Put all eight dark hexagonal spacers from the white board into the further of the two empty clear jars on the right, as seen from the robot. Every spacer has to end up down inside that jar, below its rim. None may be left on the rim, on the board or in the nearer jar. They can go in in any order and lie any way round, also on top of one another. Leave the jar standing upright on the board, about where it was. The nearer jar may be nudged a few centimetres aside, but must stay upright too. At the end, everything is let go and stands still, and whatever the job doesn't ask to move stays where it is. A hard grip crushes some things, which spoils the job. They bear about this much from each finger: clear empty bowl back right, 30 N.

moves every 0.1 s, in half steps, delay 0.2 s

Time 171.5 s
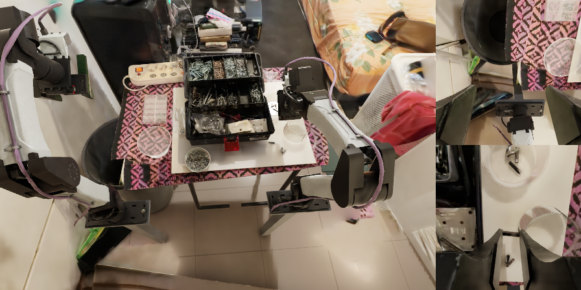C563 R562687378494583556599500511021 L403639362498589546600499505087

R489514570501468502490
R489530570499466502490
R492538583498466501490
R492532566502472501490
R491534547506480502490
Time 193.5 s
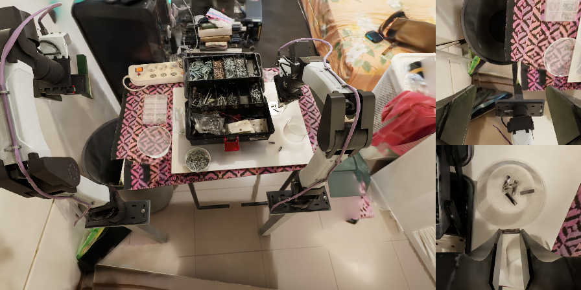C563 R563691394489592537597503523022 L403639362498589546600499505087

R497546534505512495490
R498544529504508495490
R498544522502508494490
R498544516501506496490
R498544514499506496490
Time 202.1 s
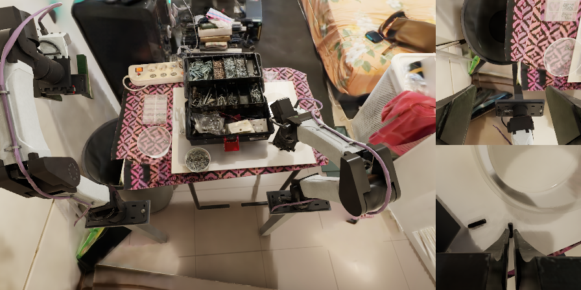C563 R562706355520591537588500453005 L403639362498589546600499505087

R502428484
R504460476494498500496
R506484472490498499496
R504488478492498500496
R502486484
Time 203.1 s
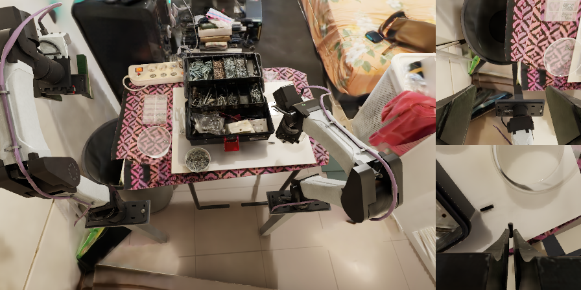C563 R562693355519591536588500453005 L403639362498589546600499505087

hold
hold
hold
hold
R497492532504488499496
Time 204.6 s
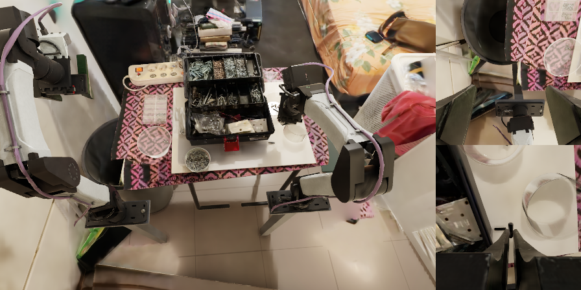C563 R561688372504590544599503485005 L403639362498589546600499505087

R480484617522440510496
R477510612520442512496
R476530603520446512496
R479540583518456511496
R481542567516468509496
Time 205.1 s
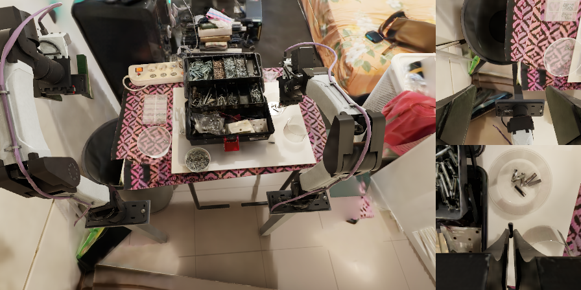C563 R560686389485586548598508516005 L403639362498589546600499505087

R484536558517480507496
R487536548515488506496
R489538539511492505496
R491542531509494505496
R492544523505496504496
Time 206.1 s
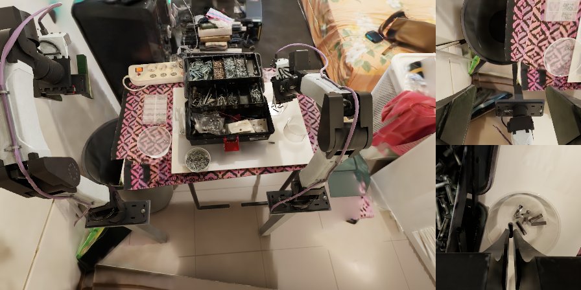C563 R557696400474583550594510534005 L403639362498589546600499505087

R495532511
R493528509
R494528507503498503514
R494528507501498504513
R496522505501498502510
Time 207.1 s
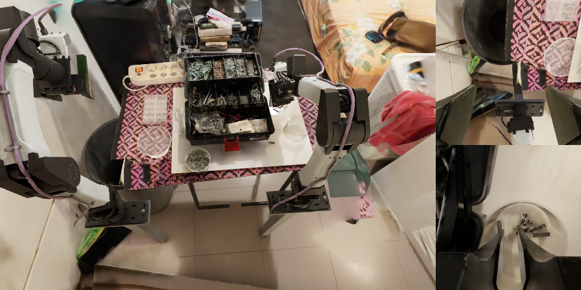C563 R556701401472582551593511535017 L403639362498589546600499505087

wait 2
R503468488
R506436479500498500500
R509422453508488502500
R507410436518480503500
R505420429522476504500
R502460411517470505500
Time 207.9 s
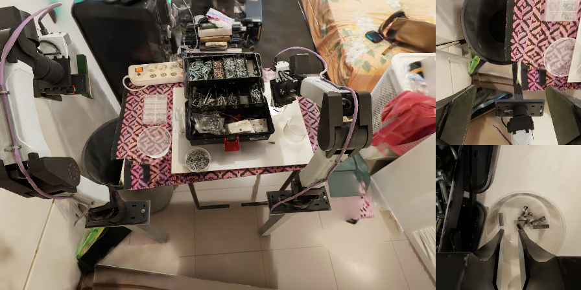C563 R558696398470580552592510537017 L403639362498589546600499505087

R499488404515466506500
R498498418513470506500
R494490424519466507500
R492486423525462509500
R493488436521468508500
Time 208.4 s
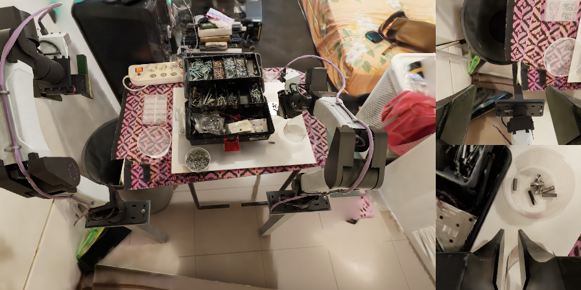C563 R560691383460573556585508552017 L403639362498589546600499505087

R490488431522464510500
R488490422522460512500
R488494424516466511500
R476504421515462513500
R467516418515462514500
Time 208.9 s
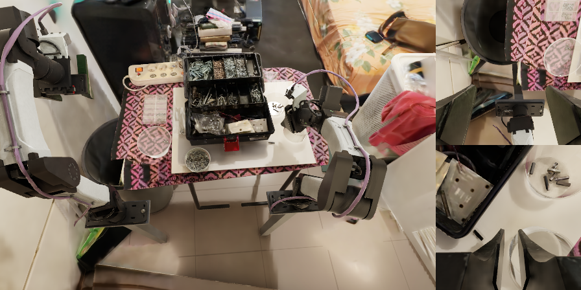C563 R563691371447562558575503566017 L403639362498589546600499505087

R468524414512464516500
R461522439511472513500
R455518467508478510500
R457518484504486509500
R465512499507490506500
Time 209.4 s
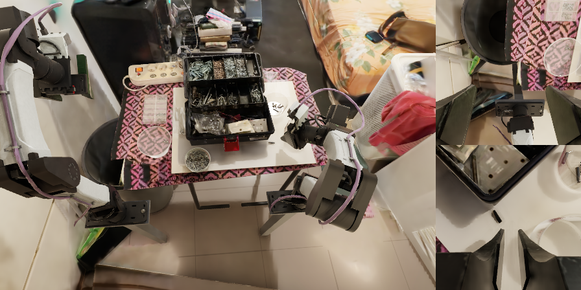C563 R561697359435555553564501577017 L403639362498589546600499505087

R474506505507494506500
R478502506505496505500
R479502507502498507500
R478504504500498506500
R479508502498498506500
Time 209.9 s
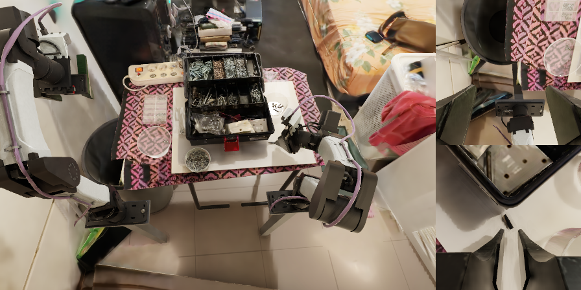C563 R556701359432553551559499581017 L403639362498589546600499505087

R481508501
R487504501
R491500502
R494496500
R492498498
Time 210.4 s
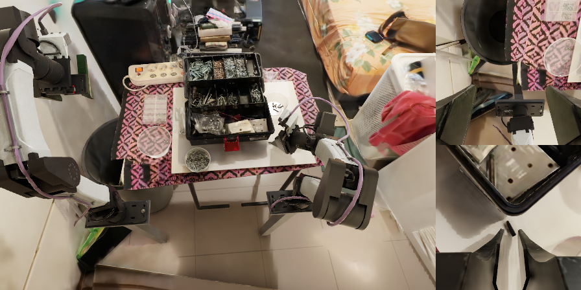C563 R554703359431551551558499581017 L403639362498589546600499505087

R491498495
R493498496
R495498496
R497498497
hold
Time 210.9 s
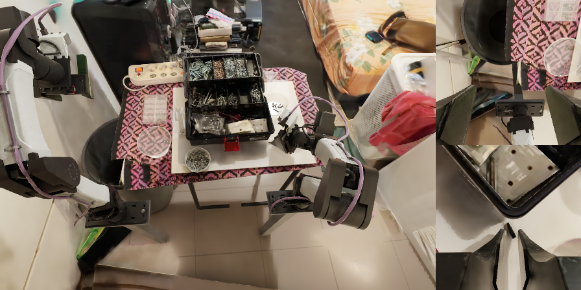C563 R554703359430551550558500581017 L403639362498589546600499505087

hold
hold
hold
R498508501
R495520503
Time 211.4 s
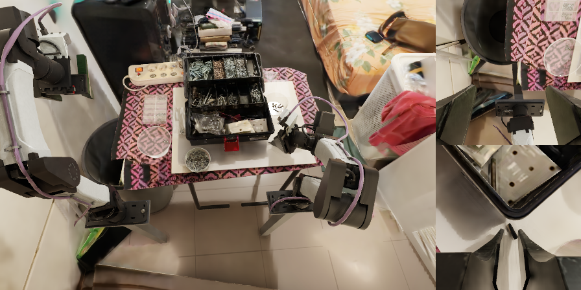C563 R553703359430551550558501581017 L403639362498589546600499505087

R495526505
R498526506
R502516507
R502518501
R501518496
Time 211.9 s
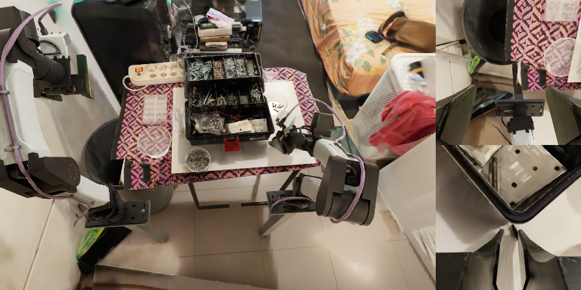C563 R552705360429550550558501582017 L403639362498589546600499505087

R502516494
R502516494
R502516492
R502516492
R502516492496502499492
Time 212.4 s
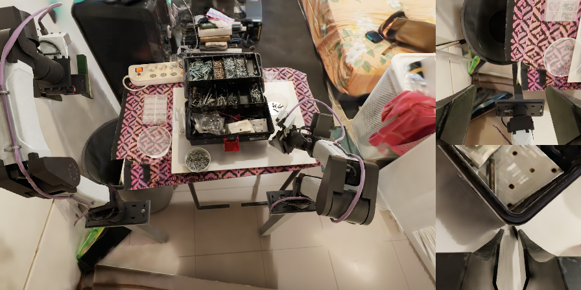C563 R552705360430550551558499582017 L403639362498589546600499505087

R502514492494502498492
R500512492494502498500
R501512490494502500500
R501512490492502500500
R501510490494502500500
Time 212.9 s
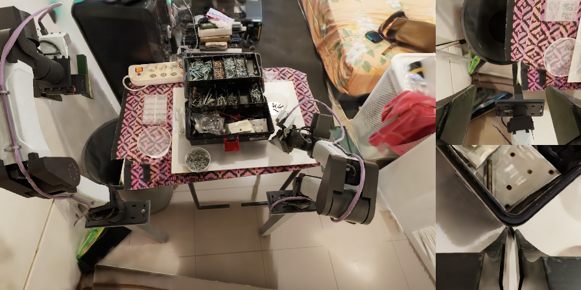C563 R552705361430549552558497581009 L403639362498589546600499505087

R500510492494502500500
R500510492494502500500
R500510492494502500500
R501510490494502500500
R500510492494502500500
R501510490494502500491
R501510490494502500491
R501510490492502500500
R501510490492502500500
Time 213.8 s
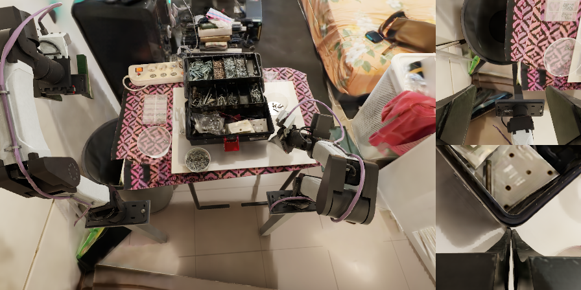C563 R552705361430548552558496581001 L403639362498589546600499505087

R499510489492502500500
R499508489492502500500
R503498488492502500500
R505486489494502500500
R518464478492502500500
R529446471494500500500
R534418474
R528390487511492499500
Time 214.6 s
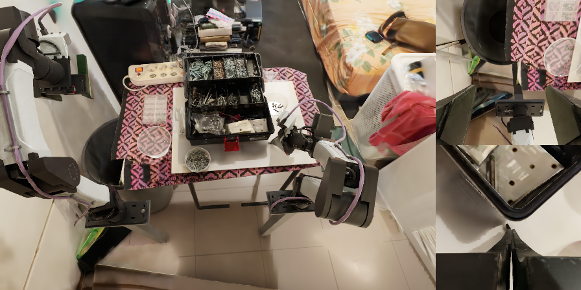C563 R554705358431552551560502580000 L403639362498589546600499505087

R512398503519488499500
R500422508522486502500
R490446512522488504500
R494448523526490503500
R499446533531492502500
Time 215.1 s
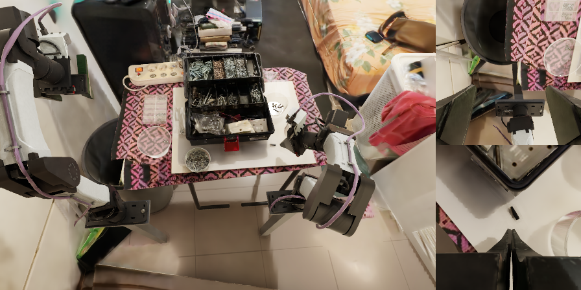C563 R559698352433558546562509578000 L403639362498589546600499505087

R500444537533492501500
R501450535531494502500
R499462527522496502500
R498480516513498504500
R499490510508498502500
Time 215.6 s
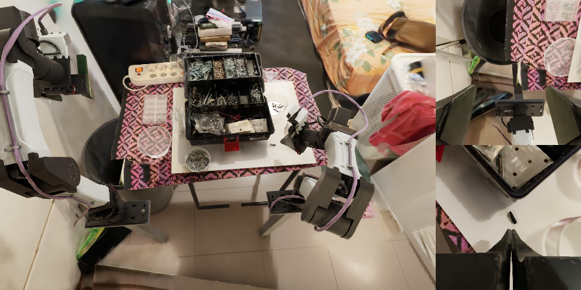C563 R558693354431554548559503580000 L403639362498589546600499505087

R502494509
R502498507
R503500505
R503502503
R503502503
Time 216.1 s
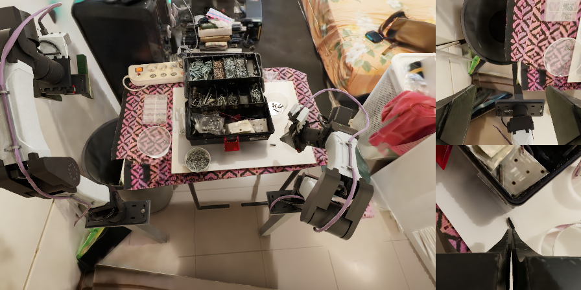C563 R558691355429551550558501581000 L403639362498589546600499505087

hold
hold
hold
hold
hold
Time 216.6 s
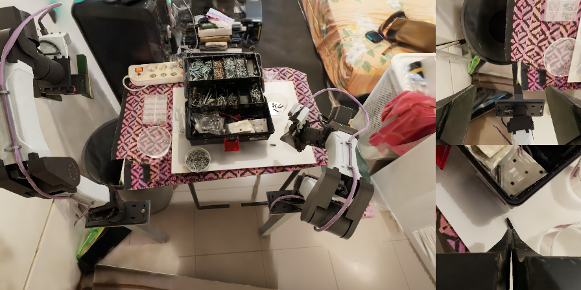C563 R558691355430551550558501581000 L403639362498589546600499505087

hold
R491520502497498487514
R484536504498496479511
R482542503496496476508
R488550499493502479507
R496548501492508483508
R498544501492508485505
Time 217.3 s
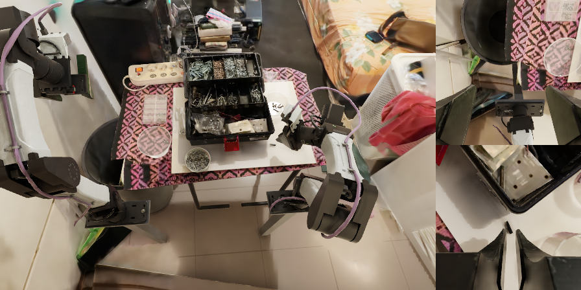C563 R555693357431555547554495584012 L403639362498589546600499505087

R499538502495508486500
R500534500495506488500
R499536498494506490500
R497536497494506490500
R497538495492506490500
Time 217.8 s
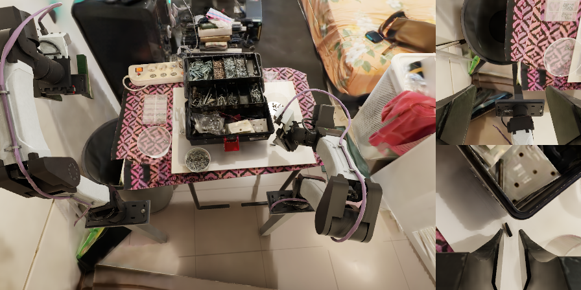C563 R554698358436561547553492584018 L403639362498589546600499505087

R500532494492506492500
R502526492493506494500
R502522492495506496500
R501522490495504496500
R501522490494504498500
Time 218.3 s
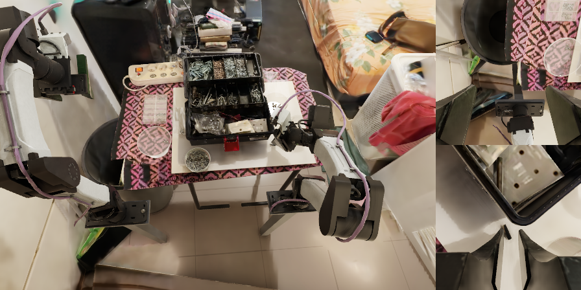C563 R553700359438563547554490584018 L403639362498589546600499505087

R501522488494504498500
R501516490494502498500
R499508496
hold
hold
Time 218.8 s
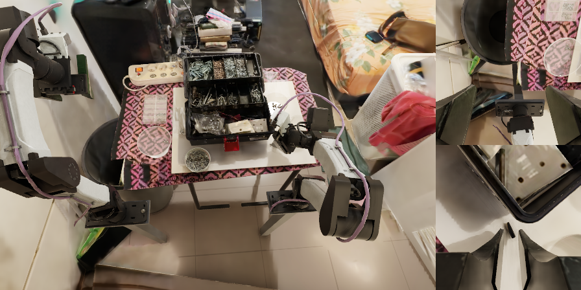C563 R553703357439565546555492583018 L403639362498589546600499505087

hold
hold
R500508500
R498514501
R498518501
R497514503
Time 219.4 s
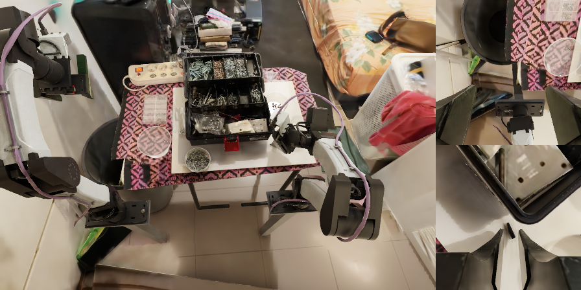C563 R553704357439565546555492583018 L403639362498589546600499505087

R497510503
R498512501
R499508502
R499504502
R501506498
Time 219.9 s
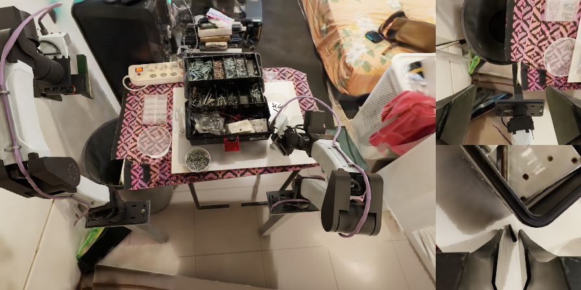C563 R553707357439565546555492583018 L403639362498589546600499505087

R501506498
R499506496
R499506496
R499506496
R500506494
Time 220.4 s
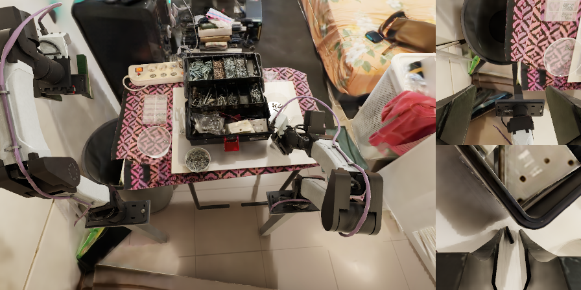C563 R553707358439564547555492583018 L403639362498589546600499505087

R500506494
R502504494
R500506494
R500506494
R500504494
R502504494
R502504494496502499491
R502506494496502499491
R501504496497502497495
R503504497
R503504497
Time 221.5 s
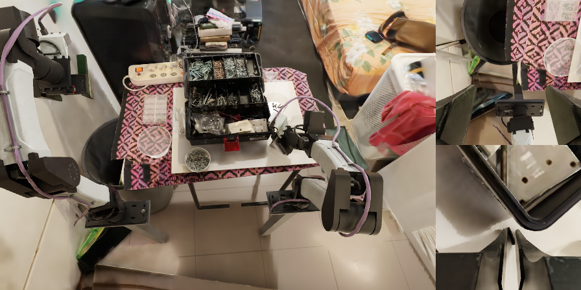C563 R552707358439564546554492584010 L403639362498589546600499505087

R505504497
R505504497
R505504497
R503504497
R503504497
R503504497
R503504497498502499490
R503504497498502499490
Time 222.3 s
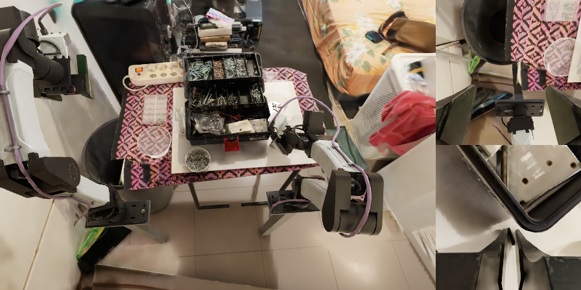C563 R552707358439564546554492584010 L403639362498589546600499505087

R505502497498502499495
R505504497499502498495
R505502497499502498495
R507494498
R506482500
R511460499
R513436497
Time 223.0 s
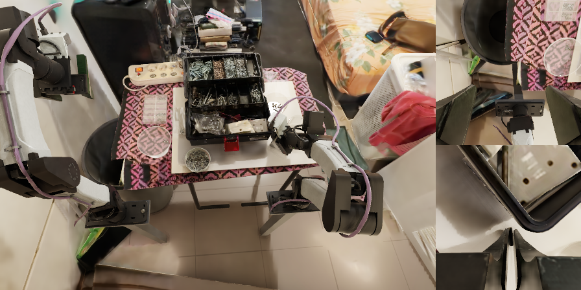C563 R552707358439564546555492583006 L403639362498589546600499505087

R512408501
R510386507508498502495
R507410506507496504495
R500442500505496504495
R495468496503494505495
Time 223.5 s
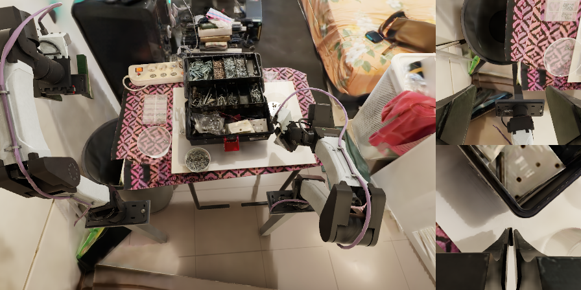C563 R555697357442567546556492582006 L403639362498589546600499505087

R493468504507494506495
R494464513511494505495
R495462517513494506495
R493464517513496506495
R494474513509496505495
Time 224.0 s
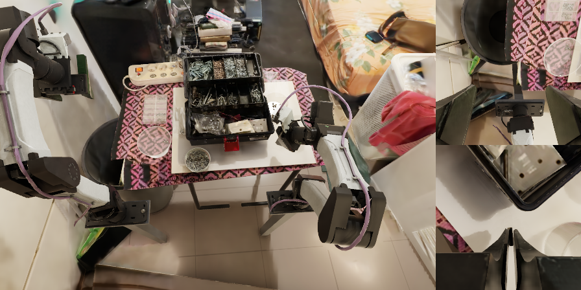C563 R555695355442569543556495583006 L403639362498589546600499505087

R495486505505498504495
R498492501
hold
hold
hold
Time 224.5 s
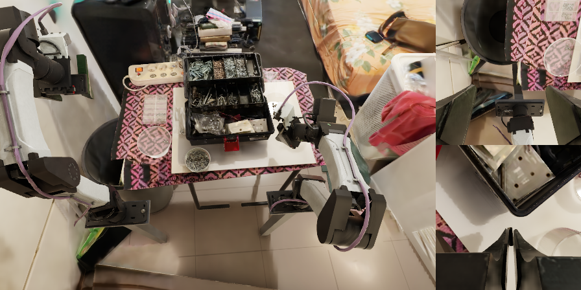C563 R554692356440565545555492583006 L403639362498589546600499505087

hold
R510468517495508495495
R518436534490514491495
R525444559485520487495
R529480568475526485495
R528520564467528485495
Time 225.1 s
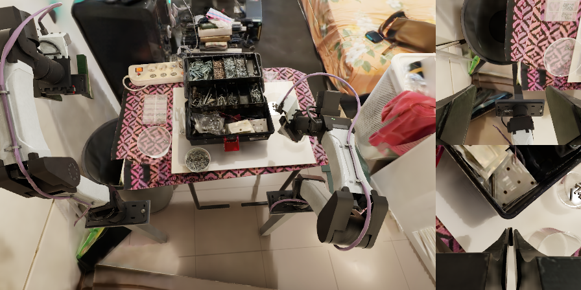C563 R556682361442565550556488582006 L403639362498589546600499505087

R526520570469530483495
R526504578474530482495
R523496583478530482495
R521506583476530483495
R520520578473532484495
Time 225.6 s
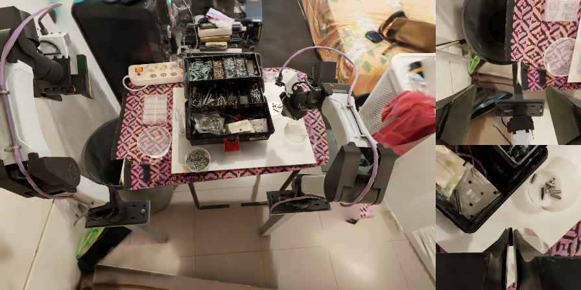C563 R559679377453575546566496575006 L403639362498589546600499505087

R519526574471530484495
R513552560473528484495
R507576543473526484495
R502590530475524487495
R503568526485520487495
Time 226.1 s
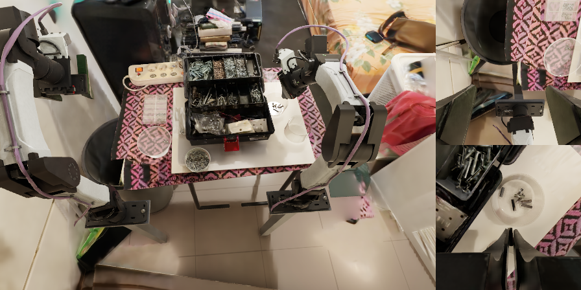C563 R562680394464584541575500566005 L403639362498589546600499505087

R503554528496516491495
R500546529503512490495
R499552527502508492495
R498562516498506493495
R500564508496506493495
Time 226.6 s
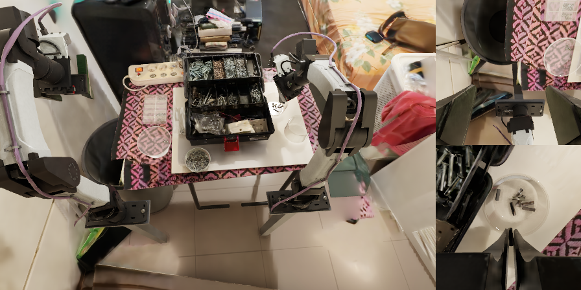C563 R561689397469588537580503560005 L403639362498589546600499505087

R498558506498506493495
R498554508498506493495
R498552508498506493495
R498554508498506493495
R499554504496506493495
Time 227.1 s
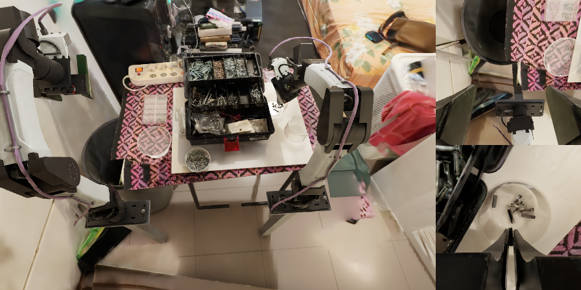C563 R561694398470588537580502560005 L403639362498589546600499505087

R499548502496506493495
R499542502496506493495
R500538500496504493514
R501538498495504495512
R501538498495504495509
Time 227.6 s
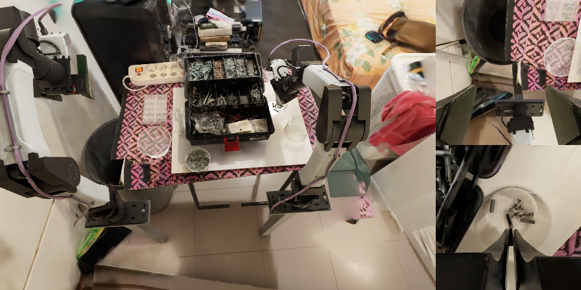C563 R561697399470588537580502560006 L403639362498589546600499505087

R501536498495504495500
R501532498495504495500
R500518500
R501504502
hold
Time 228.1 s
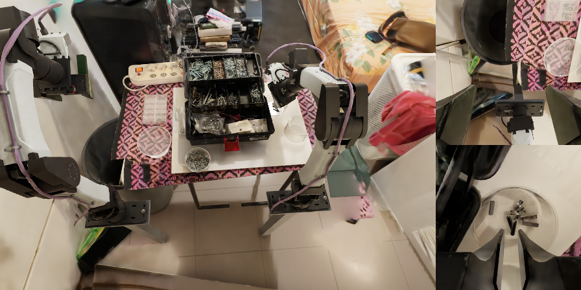C563 R561701398472589536581502559017 L403639362498589546600499505087

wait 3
R501480496
R502460492
R506422487
R511384484
R514352481
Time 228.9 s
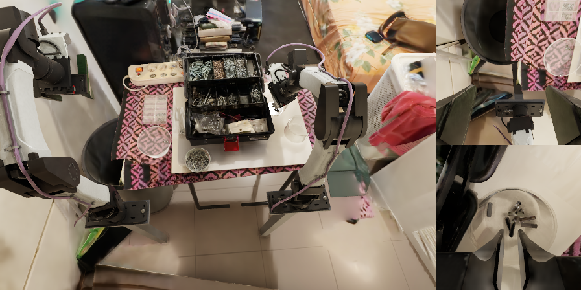C563 R561701398473590536582501558017 L403639362498589546600499505087

R516336473
R515352463500498500525
R517374455494498500525
R517420453492498500515
R514452458492498500500
